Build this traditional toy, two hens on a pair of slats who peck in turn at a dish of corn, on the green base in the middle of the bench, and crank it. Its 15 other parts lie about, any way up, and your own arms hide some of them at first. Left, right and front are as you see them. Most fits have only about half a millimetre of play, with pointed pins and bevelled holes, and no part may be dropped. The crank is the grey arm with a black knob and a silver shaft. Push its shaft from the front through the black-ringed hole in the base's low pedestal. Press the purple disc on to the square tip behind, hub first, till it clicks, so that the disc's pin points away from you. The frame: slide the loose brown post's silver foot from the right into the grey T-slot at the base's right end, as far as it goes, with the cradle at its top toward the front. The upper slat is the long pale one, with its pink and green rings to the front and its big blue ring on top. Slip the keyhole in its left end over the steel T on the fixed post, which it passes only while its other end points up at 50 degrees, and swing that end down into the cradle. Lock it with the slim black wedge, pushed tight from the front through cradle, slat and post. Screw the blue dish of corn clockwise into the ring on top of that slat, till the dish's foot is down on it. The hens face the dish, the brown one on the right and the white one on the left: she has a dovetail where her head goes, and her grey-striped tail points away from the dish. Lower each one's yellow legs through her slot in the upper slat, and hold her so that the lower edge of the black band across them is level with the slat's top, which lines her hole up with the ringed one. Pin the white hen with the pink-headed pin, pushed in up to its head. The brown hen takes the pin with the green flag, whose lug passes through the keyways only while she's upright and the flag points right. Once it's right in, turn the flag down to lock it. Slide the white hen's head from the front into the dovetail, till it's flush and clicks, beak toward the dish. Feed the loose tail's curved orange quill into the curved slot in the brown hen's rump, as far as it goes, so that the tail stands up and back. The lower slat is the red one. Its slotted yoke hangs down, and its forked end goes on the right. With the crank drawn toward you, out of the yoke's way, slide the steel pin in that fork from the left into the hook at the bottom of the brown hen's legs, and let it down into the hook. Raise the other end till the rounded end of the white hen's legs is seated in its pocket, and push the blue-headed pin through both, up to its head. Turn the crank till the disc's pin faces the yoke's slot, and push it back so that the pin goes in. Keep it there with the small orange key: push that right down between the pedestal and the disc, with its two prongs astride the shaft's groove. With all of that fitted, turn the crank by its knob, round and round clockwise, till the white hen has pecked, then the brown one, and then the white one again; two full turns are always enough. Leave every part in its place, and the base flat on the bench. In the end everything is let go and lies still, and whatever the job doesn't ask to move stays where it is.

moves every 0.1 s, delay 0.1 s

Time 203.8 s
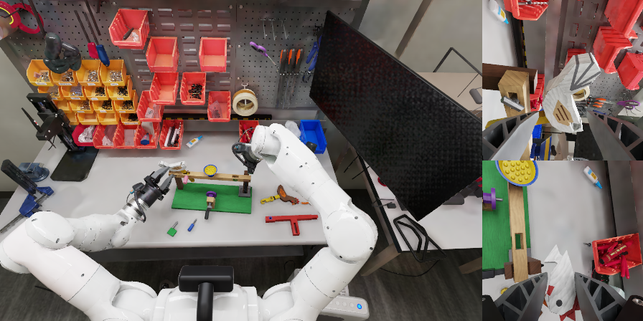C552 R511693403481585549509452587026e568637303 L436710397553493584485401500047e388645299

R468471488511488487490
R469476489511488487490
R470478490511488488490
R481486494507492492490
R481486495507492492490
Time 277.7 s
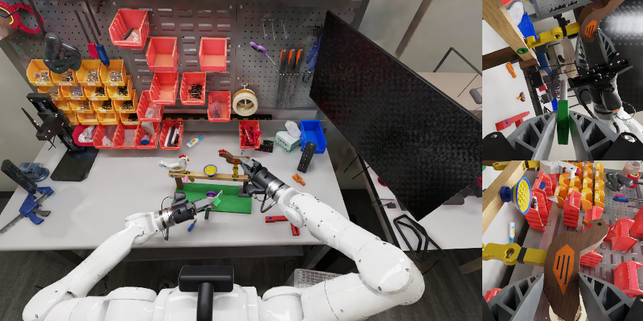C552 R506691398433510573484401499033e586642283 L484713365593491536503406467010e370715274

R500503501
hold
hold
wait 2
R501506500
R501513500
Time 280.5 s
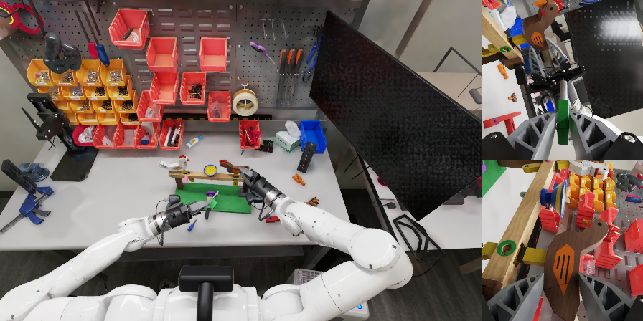C552 R506707399433510573484401499033e587648293 L481704358592487538501406466010e365693271

L467494501498496500491e516432500
L463496516499494499491
L477498512499497498491
L478498513500497498491
L473496517500496497491
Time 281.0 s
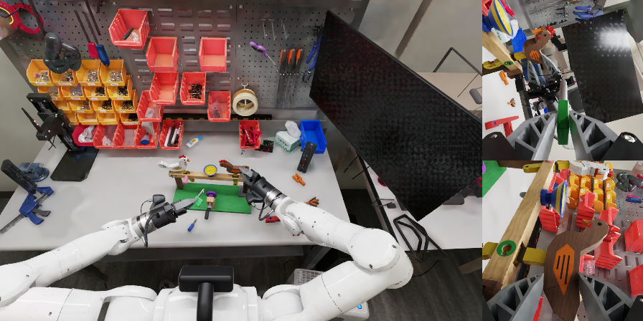C552 R506707398433510573484401499033e587648293 L468700359589486543500405469010e369662273

L467496521500495497491
L478498514500497498491
L478497515499497498491
L473495518499496497491
L467496522500494497491
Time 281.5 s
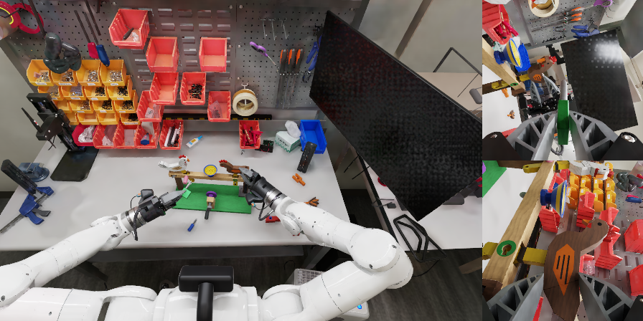C552 R506707398433510573484401499033e587648293 L455698367586482548497405470010e369663273

L478498514500496497491
L491494520496492496491
L500490529493487495491
L519490517494490497491e498504494
L534492504495494499491e496510494
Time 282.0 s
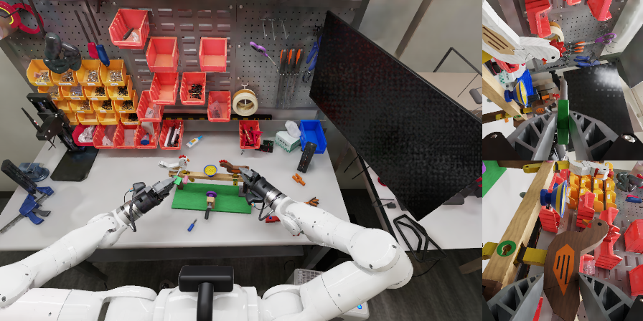C552 R506707398433510573484401499033e587648293 L449696379576482562497403476010e368664272

L540492498496495499491
L527493497498498499491
L528497497498498499491
L532503501496495499491e490544502
L540502496495497498491e490571502
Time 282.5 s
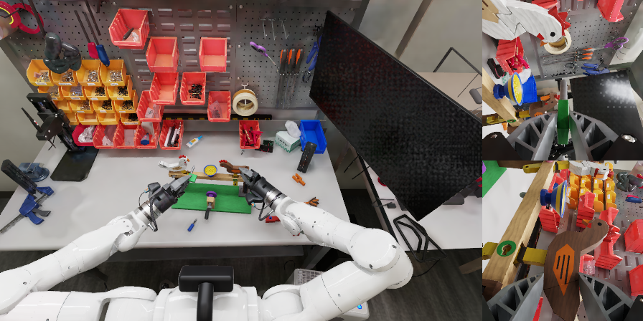C552 R506707398433510573484401499033e587648293 L463696380569487571499402482010e367673272

L526497496498498498491
L524499497499498498491
L529511499497496500491
L535510498496496498491e523588514
L525504497498498497491e519554511
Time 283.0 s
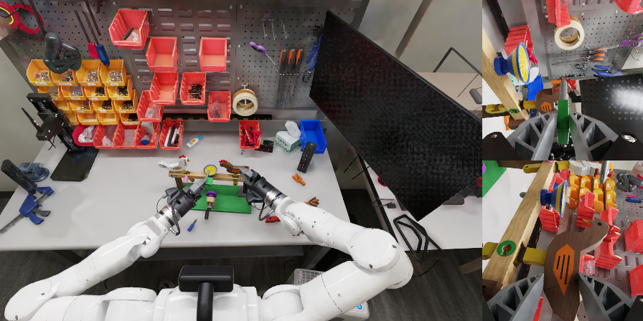C552 R506707398433510573484401499033e587648293 L478700380564492576501401489010e367705274

L522508498498498498491
L524519500497497500491
L531523497496498499491
L521516498
L519518499498498499491
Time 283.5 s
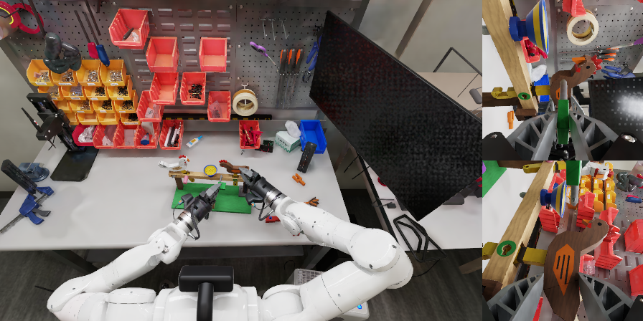C552 R506707398433510573484401499033e587648293 L490708380560494580499400493010e377727281

L519521501498496500491
L522523498496498499491
L518518499
L511512500
L509509502499499500491e512512501
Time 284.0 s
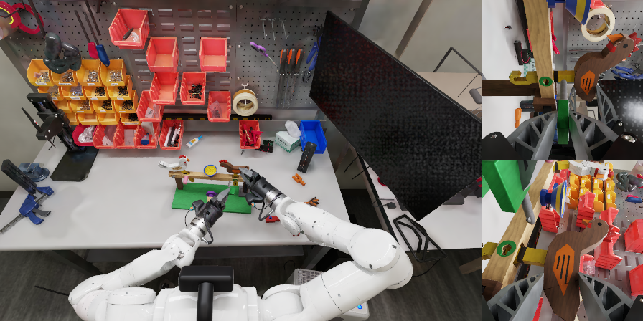C552 R506707398433510573484401499033e587648293 L498717380557497582499400497010e386736285

L508506505e513512503
L508508504498499500491
L505508504
L506504503
L505505503500499500491
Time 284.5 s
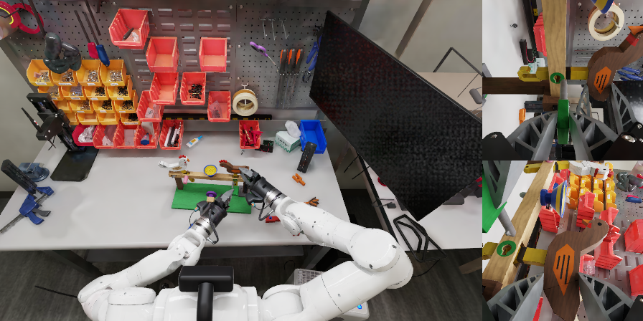C552 R506707398433510573484401499033e587648293 L501721381556499583499400499010e390740286

L505504503
L506505503
L504502502
hold
hold
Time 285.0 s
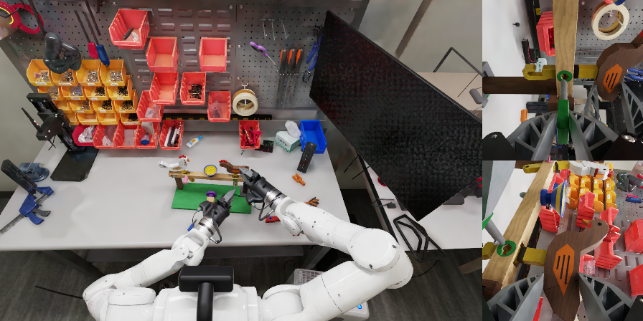C552 R506707398433510573484401499033e587648293 L503723383555499584499400499010e392742287

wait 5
R501500500501500500490 L500501503
R501500499502501501490 L500501507501500499491
L500500508
L499500507
L499499506
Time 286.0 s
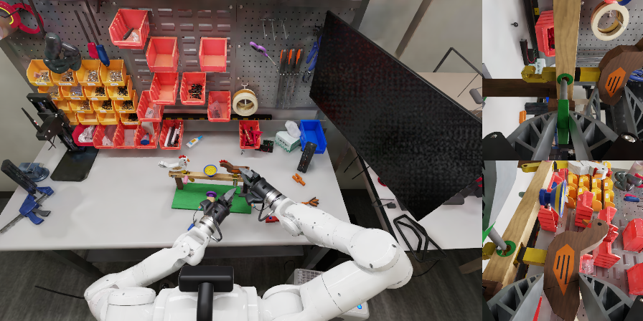C552 R506707398433509574485401498033e588649293 L504723385555498583499400498010e393742288

L499499506
L499499506
L499500507
L499500507
L499500506
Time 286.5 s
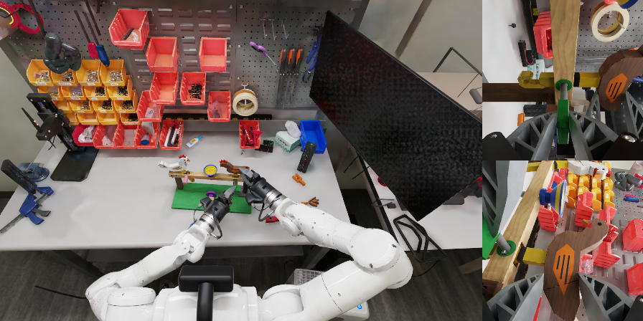C552 R506707398433508574485401498033e588649293 L504722387555497583499400498010e394742289

L499500507
L499500508
L498500507
R498500498 L496501506
R498500498 L496501505
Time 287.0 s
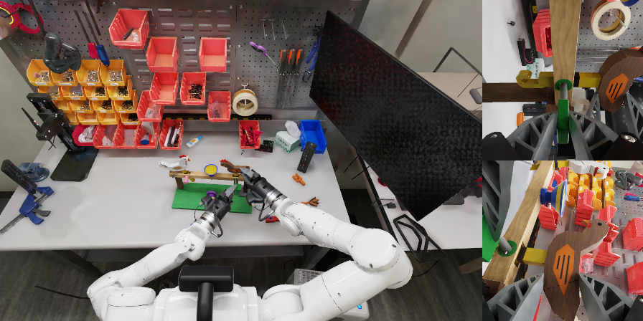C552 R507707399434508574484401497033e588649293 L505722388556497583498400498010e394742290

R498500498 L496501505
R498500498 L495501505
R498500498 L495501505
R498500498 L496501505
R498500498 L496501505
R498500498 L495501505
R498500498 L495501505
R498500498 L495501505
R498500498 L496501505
R498500498 L496501505
R499500499499498500490 L498501502500504502491
R499499501 L500501499500508503491
R500499501499498499490 L501500498500509503491
R499499501 L501500499500505505491
R499500501 L501501500500502508491
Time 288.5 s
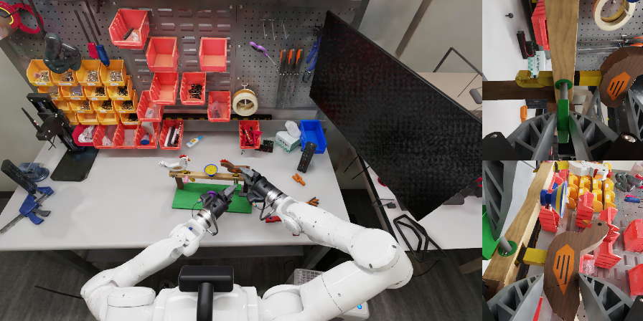C552 R507707399432510573484401498033e588649293 L505722388563500578502400498010e391739290

L501500501500501498491
R500500500 L501498501500501488491
R500499500 L501500501500500494491
R501499500 L501501501500500504491
R500499500 L501501501500500508491
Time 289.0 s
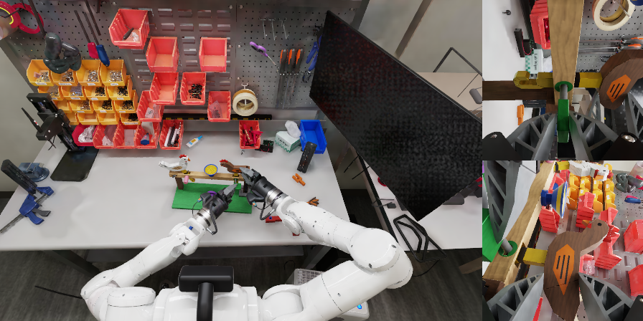C552 R507707399432510573484401498033e587649293 L505722389564498577499400497010e391740290

L500501501500501508491
L501500501500501498491
L501498501499500488491e509514486
L501499500499500490491e509513487
L500500500499500496491
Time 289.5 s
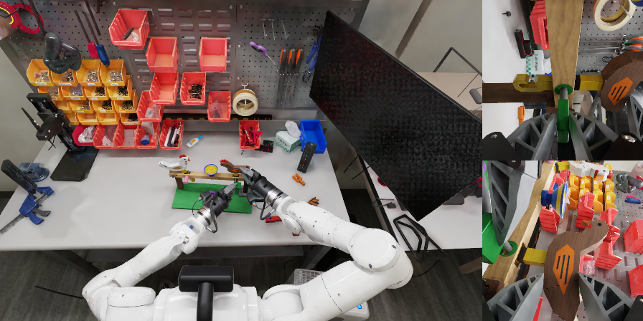C552 R507707399432510572484401498033e587649293 L505722390564497577498400498010e392740290

hold
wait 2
L501500501500501503491
L501501502500501507491
L500501503501500508491
L500501504501500507491
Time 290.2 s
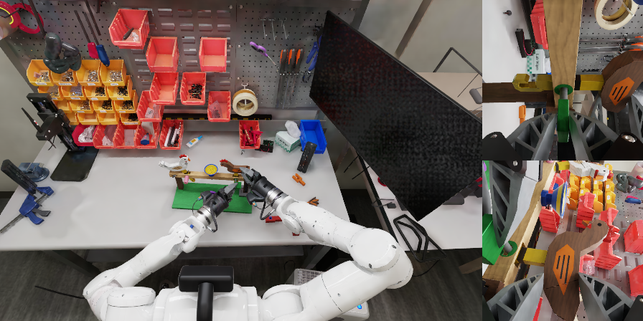C552 R507707399432510573484401498033e587648293 L505722390564499577501400498010e393740290

L499500505500500499491
L498499506500499491491
L498500507500499496491
R498500499 L497501508500499504491
R498500499 L496501509500499507491
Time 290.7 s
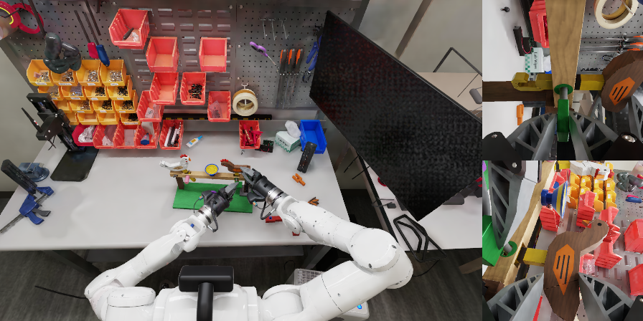C552 R508707400432510573483401498033e587648293 L506722391565498576499400498010e393741291

R497500498 L495501510501498507491
R497500497 L495500510501498499491
R496500497 L494499511500498491491
R495500496 L493500512500498496491
R495500496 L492501512500497504491e503501502
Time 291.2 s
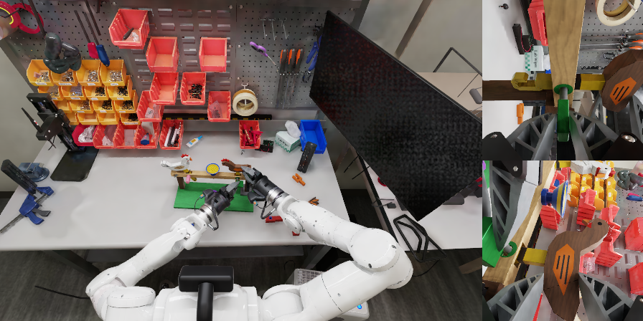C552 R508707400433510574483401498033e587648293 L507722392566498575498400498010e394741292

R494500495 L492501511500497504491e502500503
R494500495 L492500510500497501491
R494500495 L491501510501497501491
R494500495 L491501510501497501491
R494500495 L491501510501497501491
R494500495 L491501510500497501491
R494500495 L491501509500497501491
R494500495 L491500509500497501491
R494500495 L491500509500497500491
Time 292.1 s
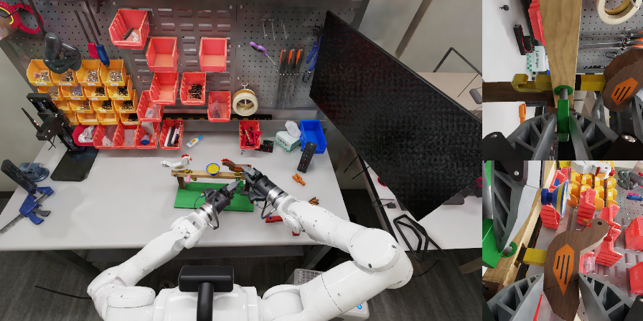C552 R509707400433510574483401498033e587648293 L508722393566500575501400498010e395741293

R494500495 L491501509501497500491
R494500495 L491501509501497501491
R494500495 L491501509500497501491
R494500495 L491500509500497501491
R494500495 L491500509500497501491
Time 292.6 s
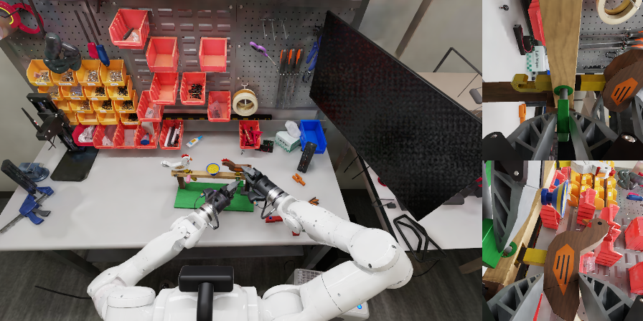C552 R509707400433510574483401498033e587648293 L507722393566499575501400498010e395741293

R494500495 L491500509500497501491
R494500495 L491501509501497500491
R494500495 L491501509501497500491
R494500495 L491501509500497501491
R494500495 L491500509500497501491
